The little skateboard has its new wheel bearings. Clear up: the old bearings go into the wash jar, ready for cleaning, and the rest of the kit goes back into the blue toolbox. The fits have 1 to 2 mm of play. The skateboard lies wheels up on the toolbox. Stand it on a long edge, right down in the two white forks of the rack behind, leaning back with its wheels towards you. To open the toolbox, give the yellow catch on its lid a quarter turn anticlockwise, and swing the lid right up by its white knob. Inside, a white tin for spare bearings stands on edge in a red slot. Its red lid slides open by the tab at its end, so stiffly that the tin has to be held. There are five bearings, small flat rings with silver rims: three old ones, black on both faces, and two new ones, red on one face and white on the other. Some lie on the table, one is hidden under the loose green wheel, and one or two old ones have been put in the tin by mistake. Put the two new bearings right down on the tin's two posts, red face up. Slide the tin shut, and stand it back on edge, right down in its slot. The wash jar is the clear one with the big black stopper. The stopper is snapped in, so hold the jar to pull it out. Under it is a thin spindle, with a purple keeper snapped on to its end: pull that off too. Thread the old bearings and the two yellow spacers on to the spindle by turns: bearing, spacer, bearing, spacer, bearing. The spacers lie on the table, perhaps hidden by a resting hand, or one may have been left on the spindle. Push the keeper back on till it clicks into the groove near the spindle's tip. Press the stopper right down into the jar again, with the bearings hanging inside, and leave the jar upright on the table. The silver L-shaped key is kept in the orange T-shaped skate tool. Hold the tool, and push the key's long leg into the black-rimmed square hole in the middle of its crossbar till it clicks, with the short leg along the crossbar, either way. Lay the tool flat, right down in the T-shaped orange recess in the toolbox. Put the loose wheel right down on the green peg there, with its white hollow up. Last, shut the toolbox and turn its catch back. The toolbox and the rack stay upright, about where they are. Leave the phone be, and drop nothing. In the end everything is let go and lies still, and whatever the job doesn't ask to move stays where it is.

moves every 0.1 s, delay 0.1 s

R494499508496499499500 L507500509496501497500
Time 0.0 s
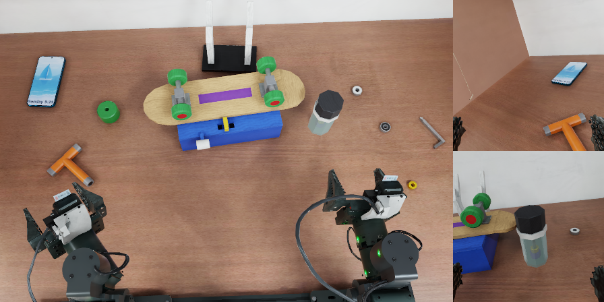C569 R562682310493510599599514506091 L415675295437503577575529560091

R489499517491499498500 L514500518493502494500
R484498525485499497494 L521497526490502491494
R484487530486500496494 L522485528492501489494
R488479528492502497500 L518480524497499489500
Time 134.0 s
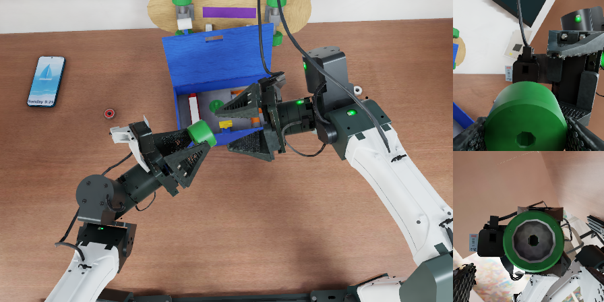C569 R497650318403525493526588460072 L487653316580488559547450427052

R497504501
R497504501
R498504502
R499504502
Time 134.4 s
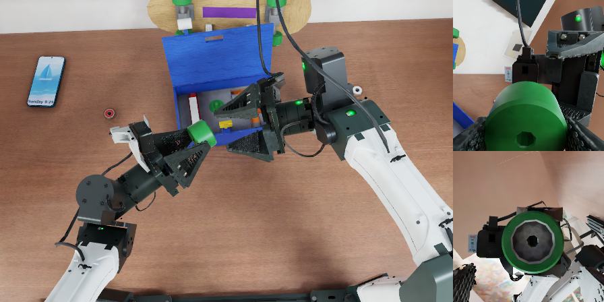C569 R497650318404526493526588460072 L487653316580488559547450427052

R499503502
R499502501
hold
hold
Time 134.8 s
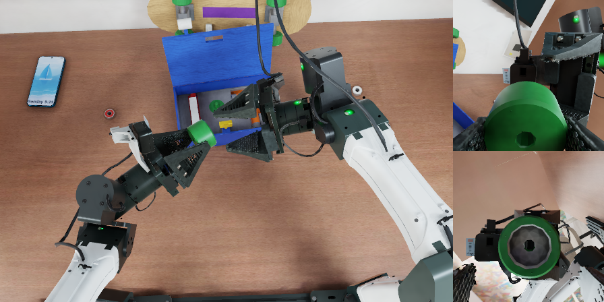C569 R496651319404526493527587459072 L487653316580488559547450427052

hold
R495502501
R490504501
R490504501
R491506499
R492508499497501499500
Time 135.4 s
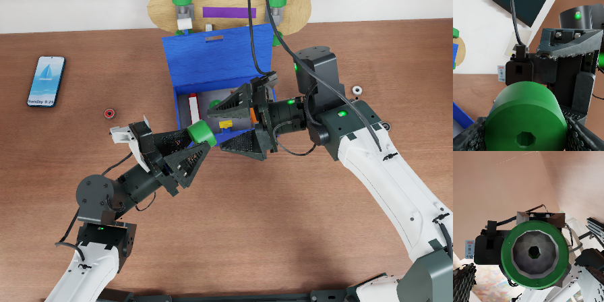C569 R493651319404526493526588461072 L487653316580488559547450427052

R492508499497501499500
R495508500497501499500
R495507500498502499500
R494507500
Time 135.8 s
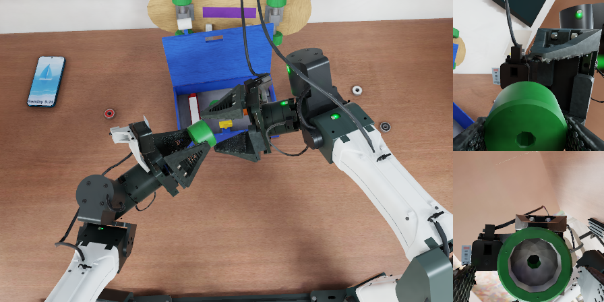C569 R491652319404526493526588461072 L487653316580488559547450427052

R493507499
R494506499
R497506500
R499506500
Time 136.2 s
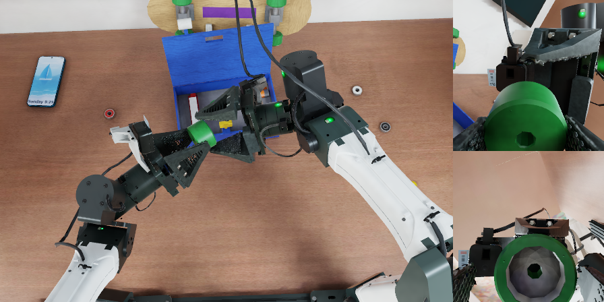C569 R488652318404526493526588460072 L487653316580488559547450427052

R500505500
R501505500
R500504500
R501504500
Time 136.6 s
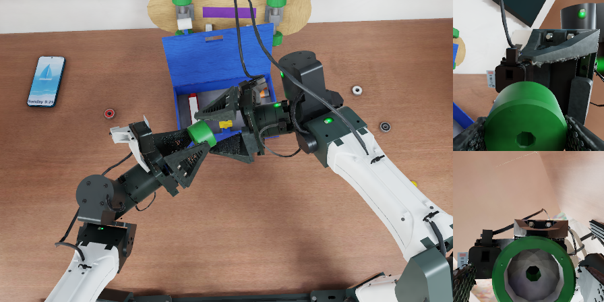C569 R488653318404526493526587459072 L487653316580488559547450427052

R500503500
R500502500
hold
hold
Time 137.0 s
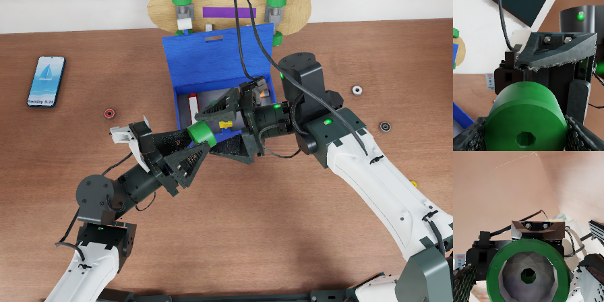C569 R488654319404526494527587459072 L487653316580488559547450427052

hold
R500500500500499500460
R500500500500499500460
R500500500500499500460
R500499500500500500460
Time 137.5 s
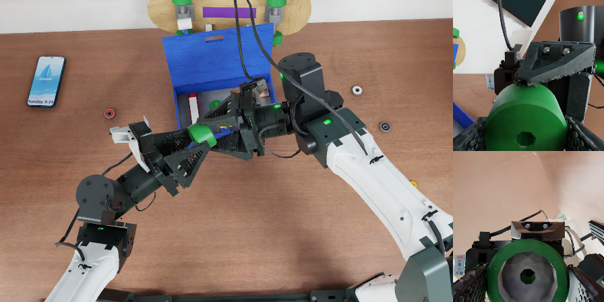C569 R488654319404526494527587459052 L487653316580488559547450427052

R500499500500500500460
hold
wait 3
L500499500500500500515
L500499500500500500515
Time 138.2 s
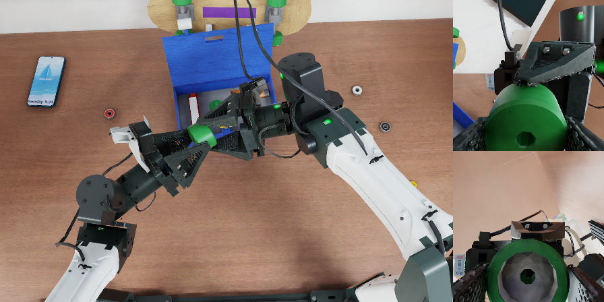C569 R488654318404526494527587458052 L487653316580488559547450427052

L500499500500500500513
R500496500
R500496500
R500496500
R507497504504499499490 L495502497
R515498507505498497490 L489502493
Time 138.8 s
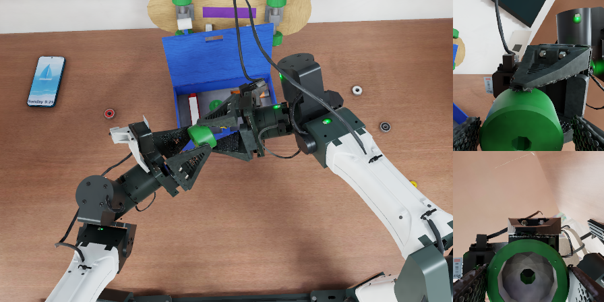C569 R489655318404528492528585456052 L487653316580488559547450427065

R512503516512496493490 L485504490
R507507526520495491490 L485508489
R502513530525494489490 L491509492497501500500
R502517532527494487490 L495508495497502500500
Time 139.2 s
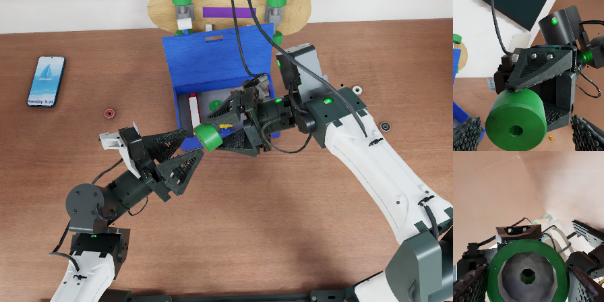C569 R491658322409539490540584463052 L483652313579486559547452426065

R503519533527494485490 L497508497497501500500
R503520533527494484490 L497508499
R503521532526493484490 L498507499
R503521532524493483490 L498506500
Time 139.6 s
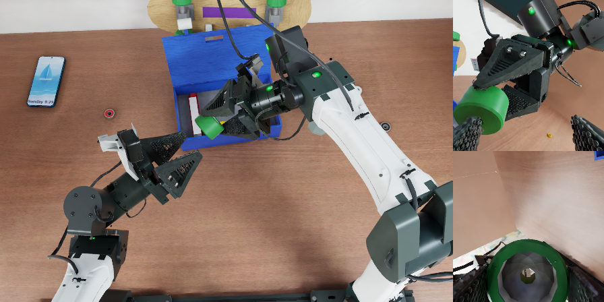C569 R491664331417555495555582485052 L483652313580487559546451426065

R503522531523493483490 L498505500
R502522530523493483490 L498503500
R501523529522494482490 L499502500
R502522529521494482490
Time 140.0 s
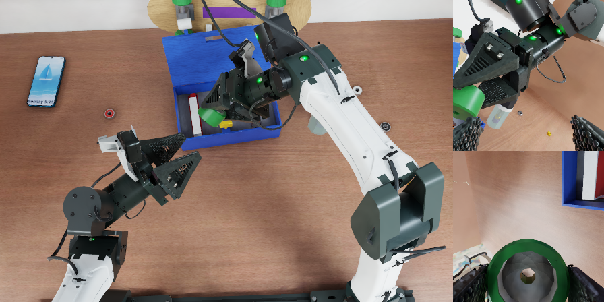C569 R492670339426567502567574503052 L483653313580488559547450427065

R502523529520494481490
R503523529520494481490
R504523529520495481490
R504522529520495480490
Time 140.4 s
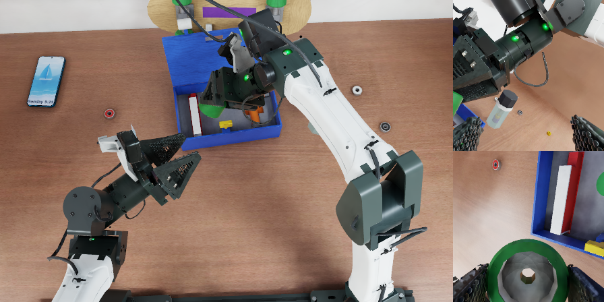C569 R491679348440579513580556523052 L483654313580488559546450427065

R504521531520495481490
R503521532521495481490
R504521532520495481490
R505520531520495480490
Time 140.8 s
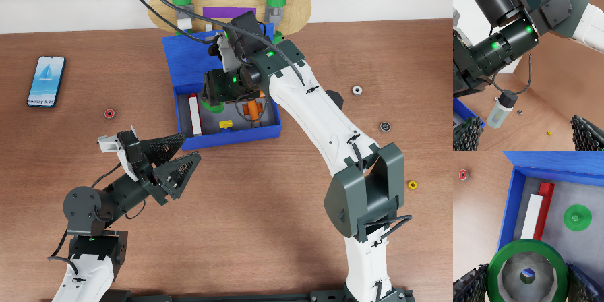C569 R491686356454585526586535537052 L483654313580488559546450427065

R505520532520496480490
R505519531520496480490
R505513523514498485490
R506514517511499488490
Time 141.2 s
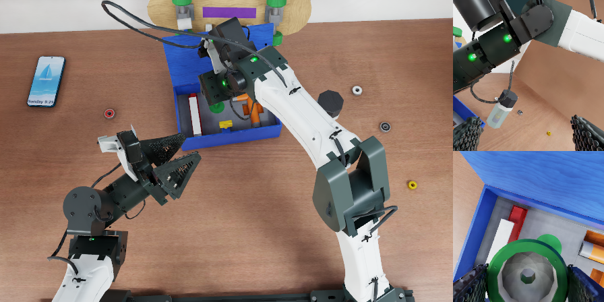C569 R491693364467586539587513547052 L483654313580488559546450427065

R505513515509499491490
R505516512507499491490
R506521504503500492490
R505525501500500493490
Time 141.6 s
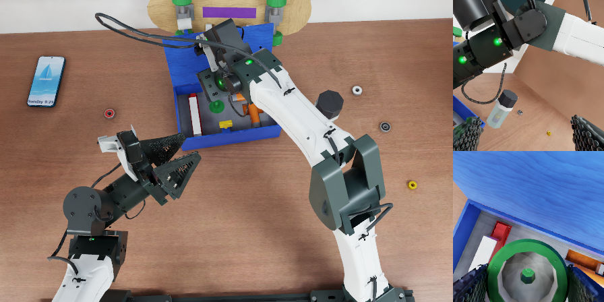C569 R491693369470583547587503549052 L483654313580488559546450427065

R505524499499501495490
R504523499499501496490
R504522498498501497490
R504522497498501497490
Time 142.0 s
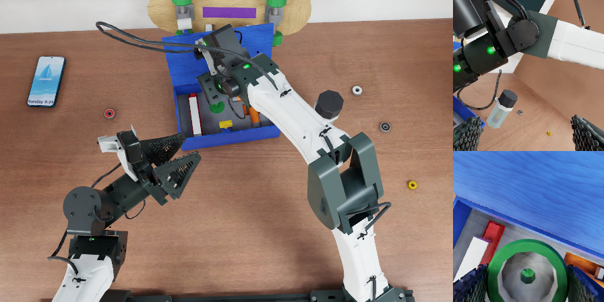C569 R492696369472583547587501550052 L483654313580488559546450427065

R504522498498501497490
R504520497498501497490
R504517497498501497490
R504515498498501497490
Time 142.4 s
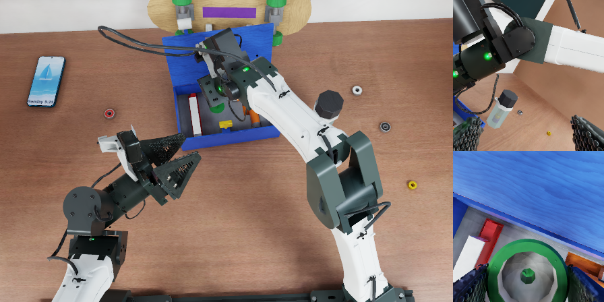C569 R492699369472583547587501550052 L483654313580488559546450427065

R503513498498501497490
R503513498499501497490
R503512498499501497490
R503510498
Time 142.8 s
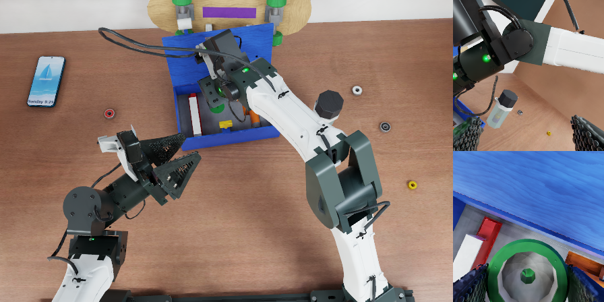C569 R492700369473584547587500550052 L483654313580488559546450427065

R502507499
R502504499
R501502499
hold
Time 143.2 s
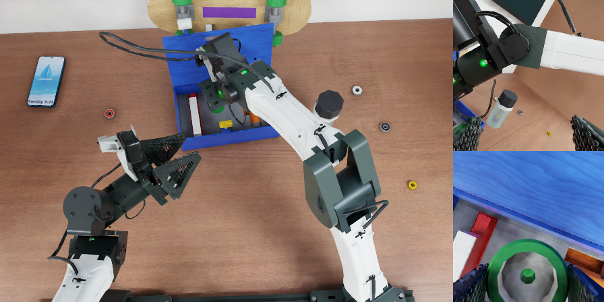C569 R493702368474585546587499549052 L483654313580488559546450427065

hold
hold
R499500498
R498502495
R498502494
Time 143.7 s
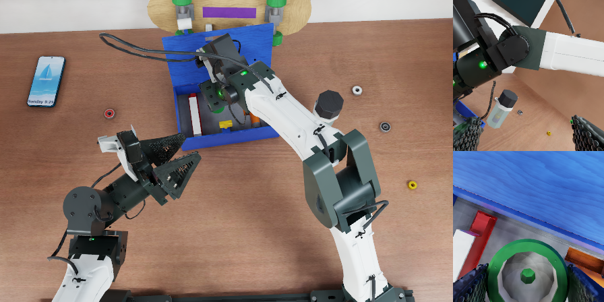C569 R493704368475585546587499549052 L483654313580488559546450427065

R498499494501501501490
R498495495502501502490
R498493494502501502490
R499490496502502503490
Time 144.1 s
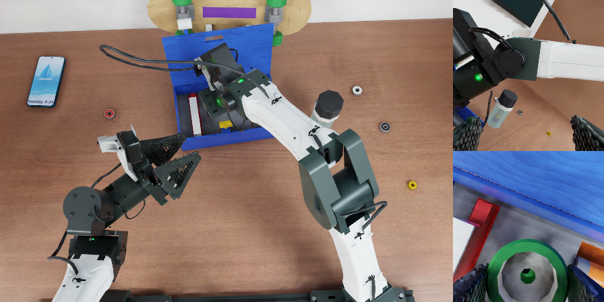C569 R492708365475586545586499551052 L483654313580488559546450427065

R500489497502502503490
R500489498502502503490
R500489498501502503490
R500490498501501502490
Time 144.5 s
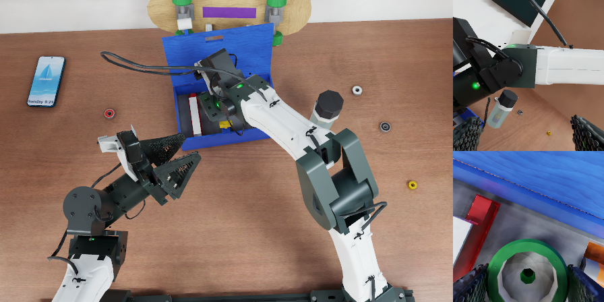C569 R492711365475585546587498550052 L483654313580488559546450427065

R500492498
R500494498
R500496499
R500496499
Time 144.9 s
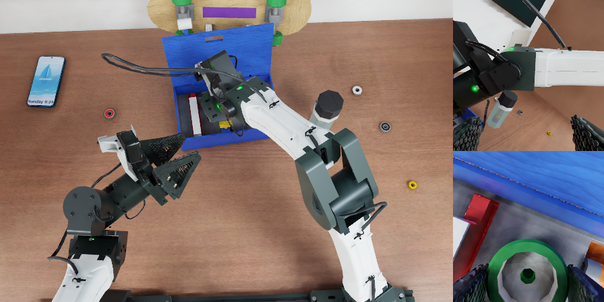C569 R492712365475585546587498550052 L483654313580488559546450427065

R500498499
R500500499
R500501499
R500500500500500500490
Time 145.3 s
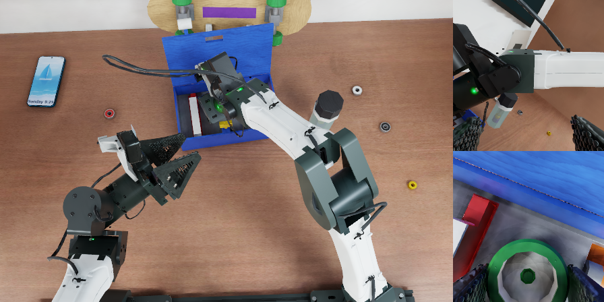C569 R492712366474584547587498550052 L483654313580488559546450427065

hold
R500499500
hold
R500499500500500500514
R500499500500500500513
R500499500500500500511
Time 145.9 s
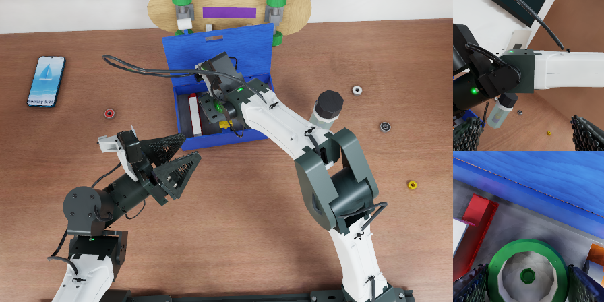C569 R492712366474584547587498550063 L483654313580488559546450427065

hold
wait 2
R497491504502500502500 L500500505497498503500
R494483509504500503500 L499501510494496506500
R496471507503500502500 L499500517496493510500
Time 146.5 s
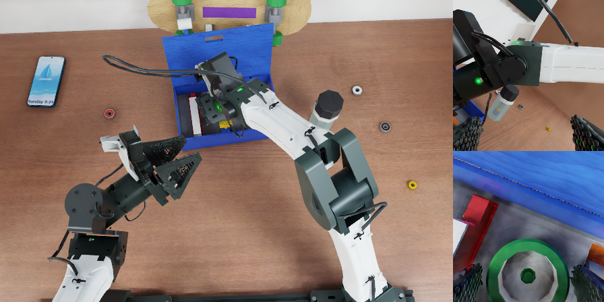C569 R492712366474584547587498550063 L483660313580498560548441435065

R497460505503500502500 L498495524500491514500
R505453498502501502500 L498495526501490514495
R512447492502502502500 L499493524502492513495
R517439489503502503500 L499492523502492512500
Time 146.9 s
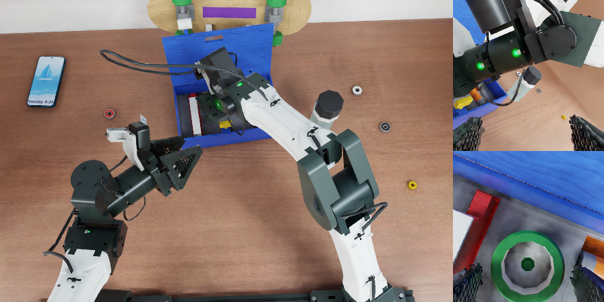C569 R493709363477587543587498550063 L482664318575513565558441445062

R515440494506502505500 L500489519504494510500
R520451489504503504500 L500490519503494510500
R529466480500503502500 L500492520501494510500
R536473476498504500500 L500493521499494511500
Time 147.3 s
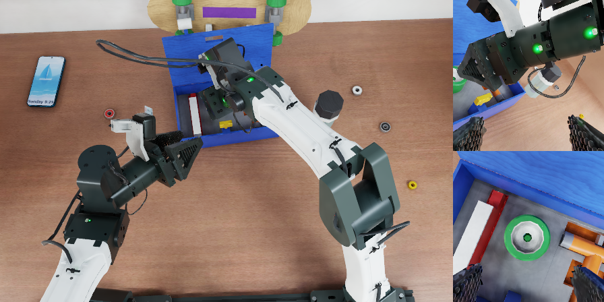C569 R497695357476586545587498549063 L481667324568526568568444454061

R531474483499504501500 L501491519501495509500
R530472483500504502494 L501490519502495509495
R532475479499504502494 L501492520500495510495
R537476474498504501500 L501494522498494511500
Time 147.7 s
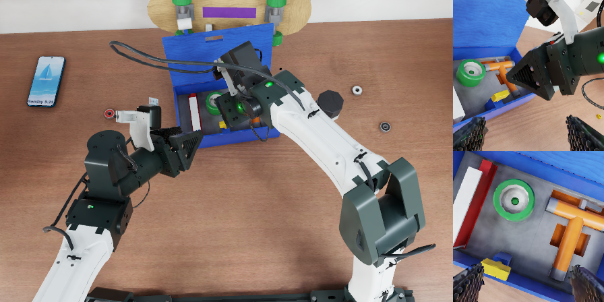C569 R507691350480589542588498547058 L481671328561538569576447462057

R530477480500504502500 L501491519501495509500
R529478480500503502500 L500491520501495509500
R531481476498503502500 L500494521499494510500
R536482472497504501500 L501495523498494511500
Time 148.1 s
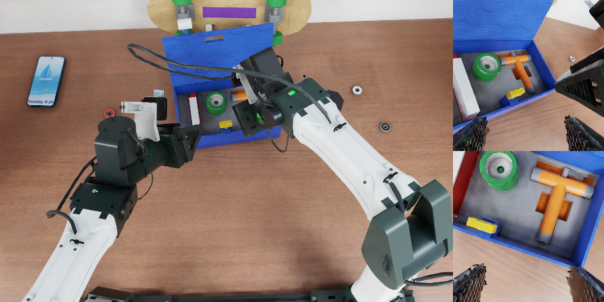C569 R516687342483590539590498544058 L480674332554549569582451471057

R526483481500503502500 L501492519500495509500
R526483481500502502495 L501492520500495509495
R530487476498502502495 L501494521499495510495
R536487472497503501500 L502496523497494511500
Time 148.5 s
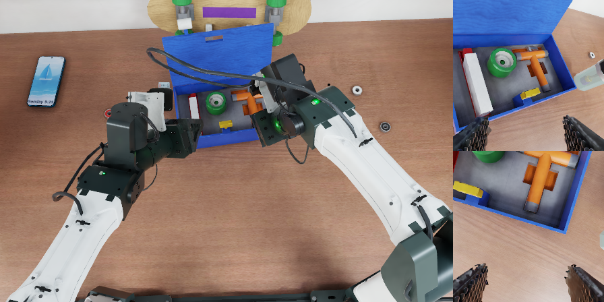C569 R524685336485591537591498541055 L480676336546557567587455478053

R525486480 L501493519500496509500
R524487480500502502500 L501492520500496508500
R528490475498502502500 L501494521498495509500
R535491470497503501500 L503497523497494510500
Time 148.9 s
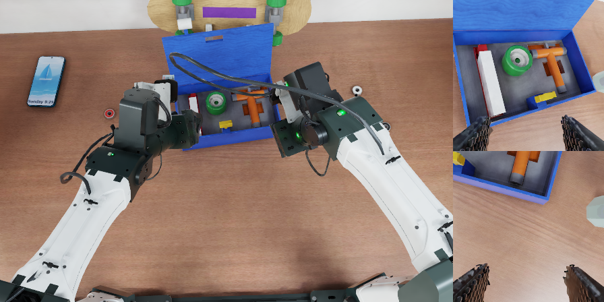C569 R534683327488593534593499538053 L479679340536568564592463487052

R524489479 L503494519499495508500
R523491479500501502495 L502494520499495508500
R527495475498501501495 L501494521498494508500
R533496470497502501500 L502497524496493509500
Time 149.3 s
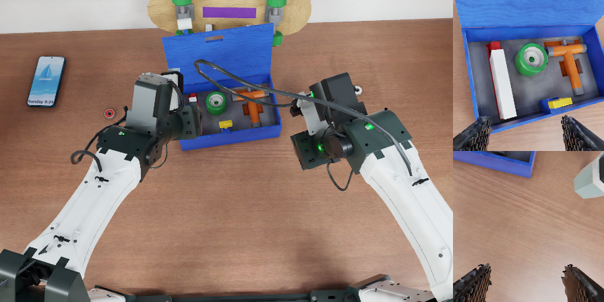C569 R544681319490594531594498535049 L479682345527576559596471494052

R524494478 L502496519498494507500
R522498478499501501500 L503496520499494507494
R525504475498501501500 L502496520498494508494
R531507470497502501500 L503498523496493509500
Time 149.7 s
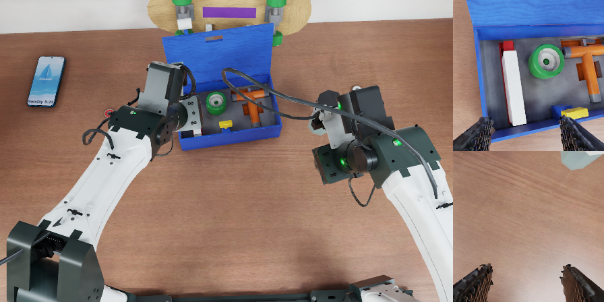C569 R552682312492595529595498532049 L478685348517583554598479501047

R523504477 L503497520498494507500
R519503479499500501500 L503499524497493509500
R518504479498500501500 L502501525495492511500
R515503482 L503500524497493510500
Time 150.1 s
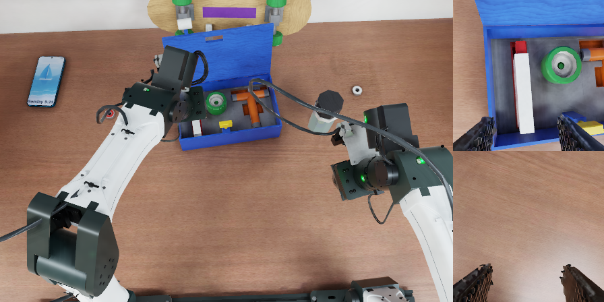C569 R561684304494596526596498529049 L478688353505589545599490509047

R507500490 L503504520499494508500
R501499495 L503503517500495507500
R500499496 L503504516500496506500
R500499496 L504502513501497504500
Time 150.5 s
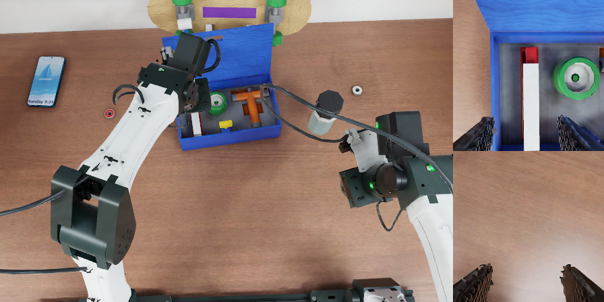C569 R563684303495597525595497530049 L477693357496592540599498514047

R500499496 L505501510502498503500
R499499497 L505500508503499502500
R499499498 L506501508504499502500
L506503507504500501500
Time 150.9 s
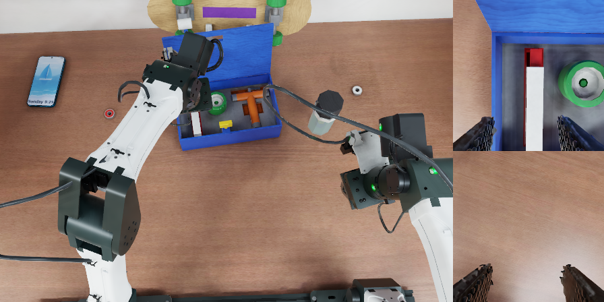C569 R563684302493596526595499530049 L477694358495592540599499516047

L505508505
L504512501
L504510500
L504507500
